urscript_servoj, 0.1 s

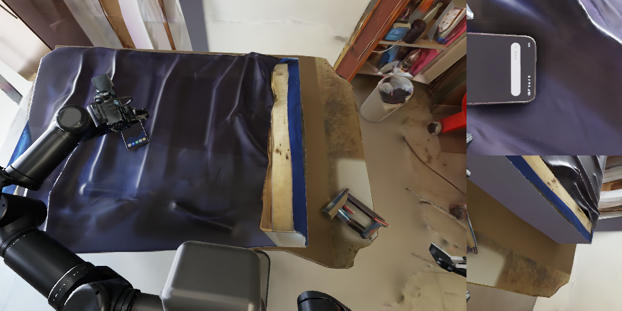R joints 34 -52 -87 -126 -16 71 97, 251 -531 181, 69 42 -59, 50 -86 -2, 107. L joints 93 112 96 -89 156 33 79, 513 406 16, 29 19 -94, 56 -83 1, 107. Camera 157 -26 766, 35 5 -93, 14 -99 0
servoj([0.6005, -0.9011, -1.5126, -2.2018, -0.2837, 1.2337, 1.6844]) # right
rq_move(0) # right
servoj([1.6216, 1.9515, 1.6797, -1.5610, 2.7252, 0.5791, 1.3782]) # left
rq_move(0) # left

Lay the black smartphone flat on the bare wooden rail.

servoj([1.6280, 1.9405, 1.6767, -1.5755, 2.7191, 0.5716, 1.3729]) # left
